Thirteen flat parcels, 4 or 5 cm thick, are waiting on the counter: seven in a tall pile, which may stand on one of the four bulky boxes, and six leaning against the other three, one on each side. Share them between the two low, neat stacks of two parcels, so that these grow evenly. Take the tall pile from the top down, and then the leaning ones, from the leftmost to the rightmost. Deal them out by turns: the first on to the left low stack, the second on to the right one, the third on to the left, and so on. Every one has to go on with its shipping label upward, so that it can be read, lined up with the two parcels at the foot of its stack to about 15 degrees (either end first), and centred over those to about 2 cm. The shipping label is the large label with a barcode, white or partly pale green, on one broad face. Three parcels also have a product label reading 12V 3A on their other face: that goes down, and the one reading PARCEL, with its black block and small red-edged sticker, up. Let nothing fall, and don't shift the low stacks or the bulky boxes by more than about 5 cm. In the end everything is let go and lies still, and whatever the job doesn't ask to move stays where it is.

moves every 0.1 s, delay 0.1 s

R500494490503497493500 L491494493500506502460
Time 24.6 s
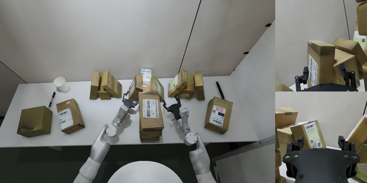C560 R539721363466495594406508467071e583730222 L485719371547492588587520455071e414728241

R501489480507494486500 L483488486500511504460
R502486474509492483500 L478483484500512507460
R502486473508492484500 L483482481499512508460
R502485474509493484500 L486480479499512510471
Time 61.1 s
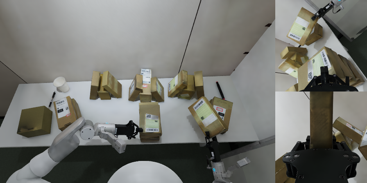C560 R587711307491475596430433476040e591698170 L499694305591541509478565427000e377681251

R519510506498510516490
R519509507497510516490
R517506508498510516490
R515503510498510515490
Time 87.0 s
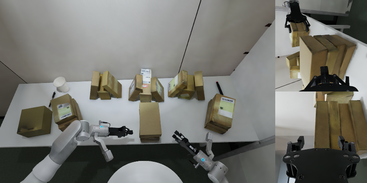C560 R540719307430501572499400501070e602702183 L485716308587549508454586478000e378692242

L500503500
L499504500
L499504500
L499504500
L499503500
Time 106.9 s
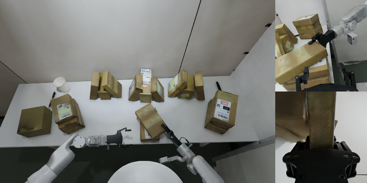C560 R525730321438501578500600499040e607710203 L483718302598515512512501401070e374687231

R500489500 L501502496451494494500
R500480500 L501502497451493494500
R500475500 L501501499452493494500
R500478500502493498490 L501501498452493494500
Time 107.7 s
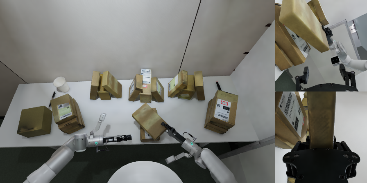C560 R524718319422505562507600500040e615702211 L480717305599507514512406467070e374687232

R502486498501484494490 L486508518488495489500
R502490500501491497490 L492507511493497494500
R500493501502492497490 L495506510494498494500
R498496498502489497490 L496505512493498492500
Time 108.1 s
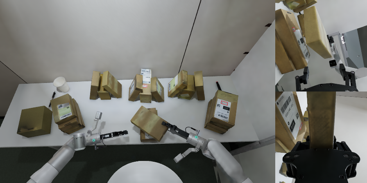C560 R524715318412510547512599502040e619698217 L476718311598497519501402479070e376692232

R499493500503490497490 L496507512492497492500
R500496501502495498490 L498505506496498496500
R500497502 L500505504497499497500
L500505505496499496500
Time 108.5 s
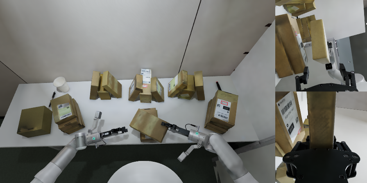C560 R524714318409512539515599506040e619698221 L475719315597491522494401486070e378696233

L500505506496499495500
L500505506496500495500
L500505506496500496500
L500505506496499496500
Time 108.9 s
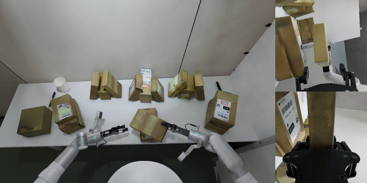C560 R524713318409512539515599506040e619698221 L475721317596486524488401491070e380700234

L501504503497499497500
L501503500
L501502499
L501503499
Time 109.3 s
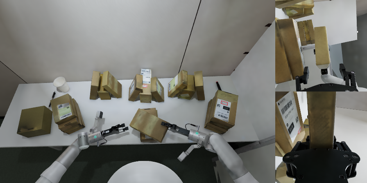C560 R524713318409512539515599506040e619698221 L475721319595484525485401493070e381701235

L501503499
L500503499
L500502499
hold
hold
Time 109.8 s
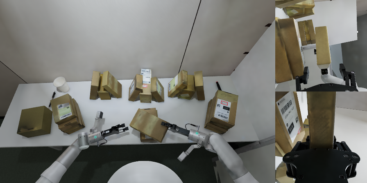C560 R524713318409511539515599506040e619698221 L475722318595484525485401493070e382702235

hold
L512498502
L522497504
L520493503
L515494504
L514495505
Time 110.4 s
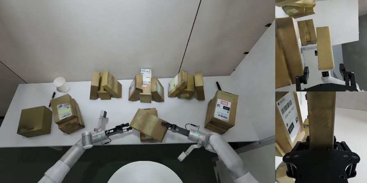C560 R524713318409511539515599506040e619698221 L482721320596485525486401494070e384704237

L514495503
L511495503
L509496502
L506496502
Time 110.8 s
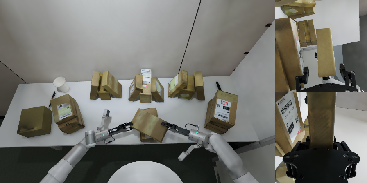C560 R524713318409511539515599506040e619698221 L486721321595484525486401494070e385706238

L506497501
L507496502
L508496502
L507496502
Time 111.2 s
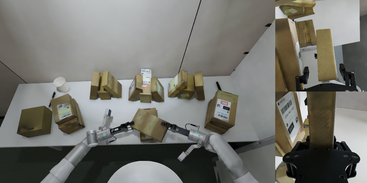C560 R524713318409511539515599506040e619698221 L488720322595484525486401494070e386707239

L504497501501500500460
L502497500501500500460
L501498500500500500460
L500499500500500500460
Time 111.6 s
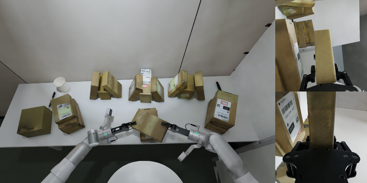C560 R524714318409512539515599506040e619698221 L489719322595484525485401494038e387708239

L500499500500500500463
L500499500500500500463
L500499500500500500463
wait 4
R500500499500499500532
R500500499500499500532
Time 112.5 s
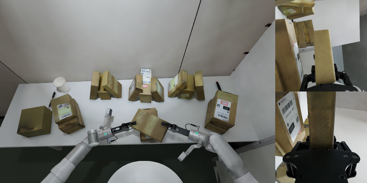C560 R524713318409511539515599506042e619698221 L489719322595484525485401494038e387708239

R500501500500500500528
R501504501499501499510
R501504500
R501503500
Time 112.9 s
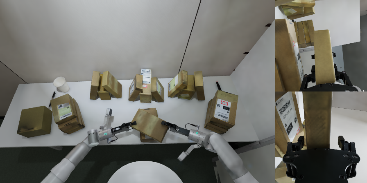C560 R524713318409511539514599506070e619697221 L489719322596485525486401494038e387708239

R501502500
hold
R508500497
R515499494
R524498490
R531497487
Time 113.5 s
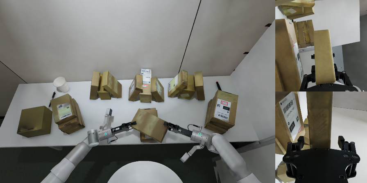C560 R529712316409511539514599506070e622692219 L489719322595484525485401494038e387708239

R524499490
R524501490 L493499499506497500490
R529499488 L487497498512493500490
R525501490 L488498498509494501490
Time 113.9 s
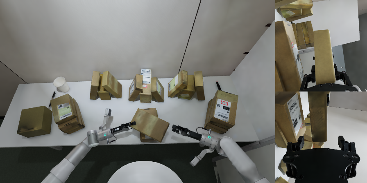C560 R540710311408511539514599507070e625682214 L487719322594482528486402484038e386707237

R512502496 L486496497509493501490
R503500499 L482493498513491501490
L479493498514490502490
L479492499514489503490
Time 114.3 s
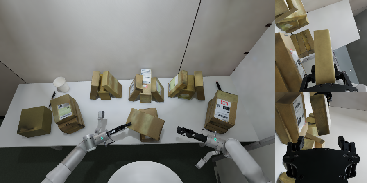C560 R544711310409512539515599506070e625680212 L480716321591478536490406466038e383704232

L478491500514489504490
L478491500513490504490
L477490501513489505490
L477489501513489505490
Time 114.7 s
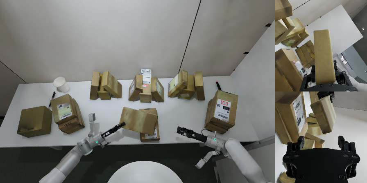C560 R543711310409512539515599506070e625680211 L471712322585474546503415447038e379699227

L476489501512489506490
L475490501512489506490
L475490502511489507490
L475489502511488508490
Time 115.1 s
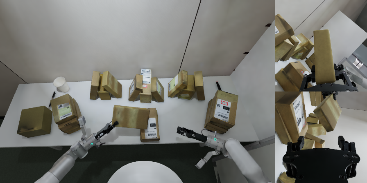C560 R543711310409512539515599506070e625680211 L461708323579472554519427435038e375691223

L473489503511488509490
L473490502510489509490
L471491503509489509490
L471491503508489510490e492464502
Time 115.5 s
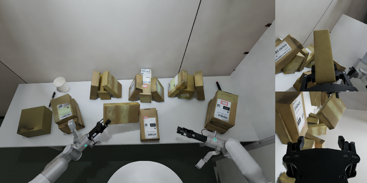C560 R543711310409512539515599506070e625680211 L449703325572472563539441429038e372681222

L484496502518488520490
L497500499528487529490
L500499499532487530490
L499498500532488530490
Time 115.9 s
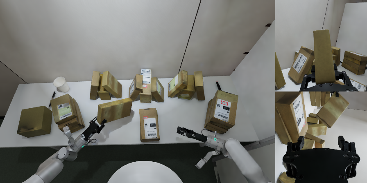C560 R543711310409512539515599506070e625680211 L446702325571474566565488425038e371675222

L497497502533487530490
L497497502533487530490
L496496502535486532490
L495497503537485534490e517544468
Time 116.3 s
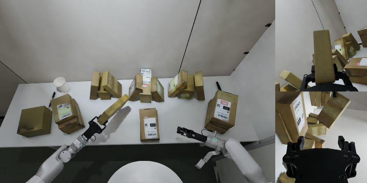C560 R543711310409512539515599506070e625680211 L446702325572475565568547443038e372680218

L481493504528484527490e514530468
L466488507518483518490e510511471
L462487505510486512490
L465490503507489512490
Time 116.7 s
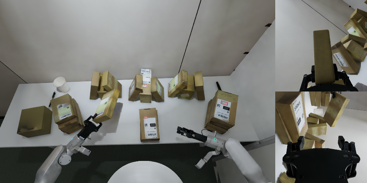C560 R543711310409512539515599506070e625680211 L437700327566477572556578474038e376687207

L463490503506489512490
L463490502505488512490
L477493501503493507490
L477493500502494507490
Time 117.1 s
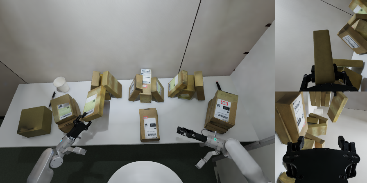C560 R543711310409512539515599506070e625680211 L424697328558481579546587486038e378687200

L469493501502492511490
L473494502502492508490
L474494501502493508490
L468494500501493511490
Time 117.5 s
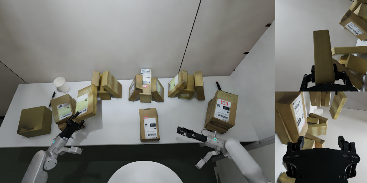C560 R543711310409512539515599506070e625680211 L414696328553487584535593492038e380686196

L471493501501494509490
L471495500500493509490e505503492
L466495499500493512490e506503492
L469492500501494509490
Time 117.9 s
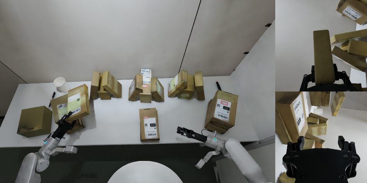C560 R543711310409512539515599506070e625680211 L402695328547496588521598494038e381686192

L469492500499494509490
L468494498498494511490
L467493498499494510490
L482496499500497505490
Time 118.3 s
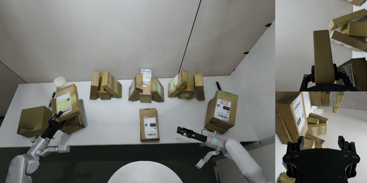C560 R543711310409512539515599506070e625680211 L390693328540504592508599493038e382686191

L485496499500498504490
L484496499499498505490
L483494500499498505490
L487495500499498504490
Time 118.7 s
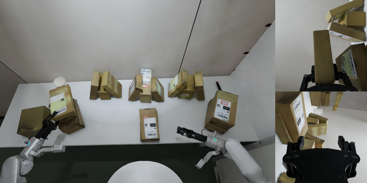C560 R543711310409512539515599506070e625680211 L384692328537508592502600491038e382685190

L489496499500498503490
L490496499500499503490
L490496500
L491496500500499502490
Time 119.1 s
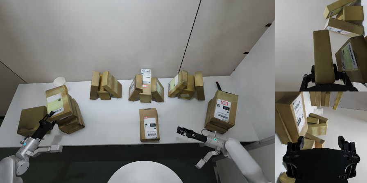C560 R543711310409512539515599506070e625680211 L381692328536510593498599490038e382684190

L492496500500498503490
L493496500
L496497500
L498498500
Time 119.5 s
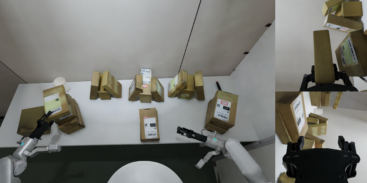C560 R543711310409512539515599506070e625680211 L378691327534512593496599489038e381684191

L499497500
L499497500
L499497500
hold
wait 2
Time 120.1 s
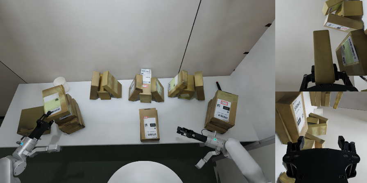C560 R543711310409512539515599506070e625681211 L378691327534511593496599489038e381684191

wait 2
R499515500499502502500 L500511501
R498530500499505505500 L500521502
R498538500498507505500 L501529503
R498523500498505504500 L501517502
R498519500498504503500 L500509501
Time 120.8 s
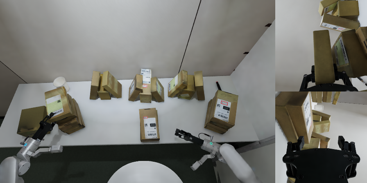C560 R542722309411507545509600503070e622688210 L378699328534512593496599489038e381684191

R499523501499504504500 L500505501
R499528500499505505500 L501504501495501501514
R499528501499506504500 L501499501491501503512
R498528501499505504500 L501499500486500506522
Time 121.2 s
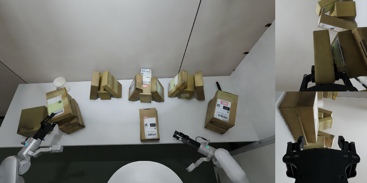C560 R542733309414503551504600501070e618696207 L378700328534518592494598483047e380683192

R498528500499505504500 L503499499483500506514
R500517501499503503500 L503500492487501505509
R500506501 L501502485492501504500
L499503478495500502500
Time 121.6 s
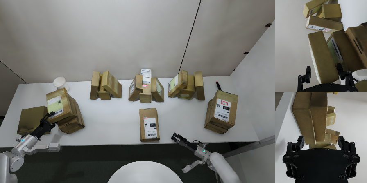C560 R542740309416500555500600500070e615701206 L378699325532536587487593466061e380679191

L499501474
L496493475502500499500e515511481
L494485477506499498500e515513483
L510491485506503499460
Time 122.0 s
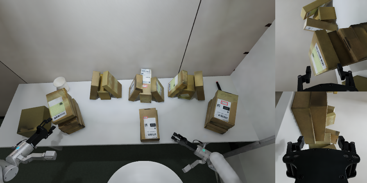C560 R542740309416500555500600500070e615702206 L376696316532534588488594468061e384681185

L528502490504508501460
L538508493503510502460
L525507496501506501470
L525509496500505500482
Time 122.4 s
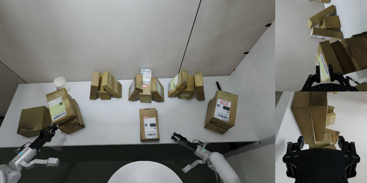C560 R541740309416500555500600500070e615702206 L387697313541530586483595475006e388684182

L531512495501507499495
L537515495501508499500
L525511497500505499500
L525510497499505499500
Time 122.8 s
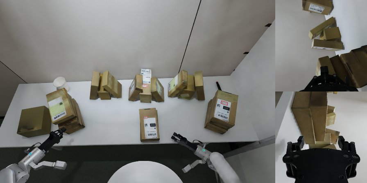C560 R541740309416500555500600500070e615702206 L398701311548528583482596478000e389686181

L531514496499506499500
L537516495499508498500
L525511497499505498500
L524511498499505498500
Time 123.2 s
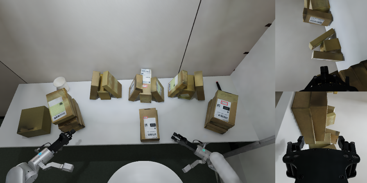C560 R541740309416500555500600500070e615702206 L409705309556528578482596478000e390688181

L530515498499506498500
L536517497498507498500
L525511498498504499500
L525511498498504498500
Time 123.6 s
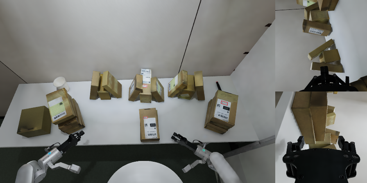C560 R541740309416500555500600500070e615702206 L419710308561528574483596478000e390689182

L531515498498506498500
L537516498497507497500
L525510499498505498500
L525511498498505499500
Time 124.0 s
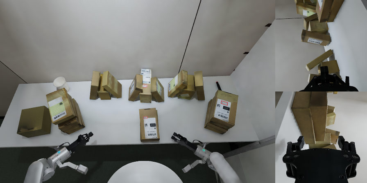C560 R541740309416500555500600500070e615702206 L431715308568528568484596476000e389690184

L531514499497506498500
L537515498496507497500
L525510499498505499500
L525510499498505499500e497507510
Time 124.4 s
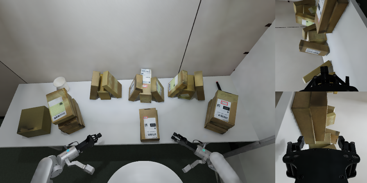C560 R541740309416500555500600500070e615702206 L442720307573529562485595474000e386691188

L531513500496505499500e495508514
L537514499496506498500
L526509498498505499500
L525510499497505500500
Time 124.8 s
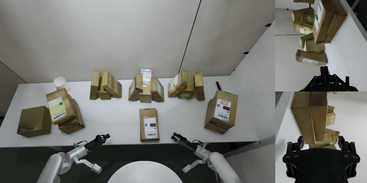C560 R541740309416500555500600500070e615702206 L453724307578530555485594471000e384693195

L531512500496506500500
L537513499496507499500
L525509499498505499500
L524510499498504500500
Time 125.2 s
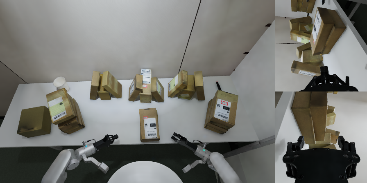C560 R541740309416500555500600500070e615702206 L464728307582531548484593468000e381695203

L530514500497505501500
L534514499496506501500
L523510501498504501500
L519508501498503501500
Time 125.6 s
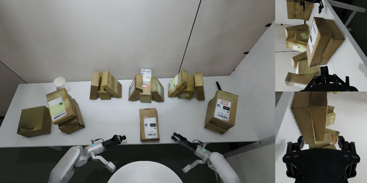C560 R541740309416500555500600500070e615702206 L475733306584533542481592466000e381699210

L518509500498503502500
L518507500499503501500
L514507500
L511506500499501501500
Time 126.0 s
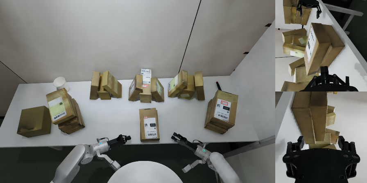C560 R541740309416500555500600500070e615702206 L482736306585535538478591465000e383703214

L509505500
L509504500499501501500
L508505499498502501500
L508505500
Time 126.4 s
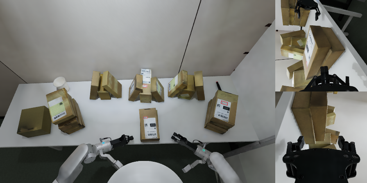C560 R541740309416500555500600500070e615702206 L485737306585537536476590463000e384706216

L508505500
L506504499
L502502499
L501502499
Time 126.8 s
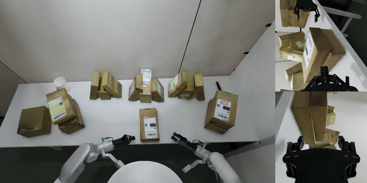C560 R541740309416500555500600500070e615702206 L487738307586537536476590463000e385708217

L501502499
L501502499
L501502499
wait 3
L511504504
L523508508
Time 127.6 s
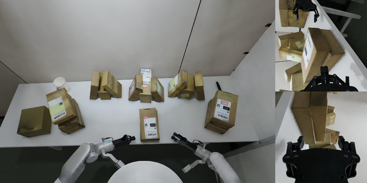C560 R541740309416500555500600500070e615702206 L488739307585538536475590463000e387709218

L525505506
L521500501
L518499499
L520498498
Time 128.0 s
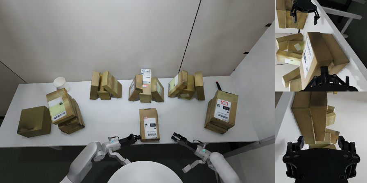C560 R541740309416500555500600500070e615702206 L497741308585538536476590463000e392716221

L520498498
L520498498
L520498498
L520498498
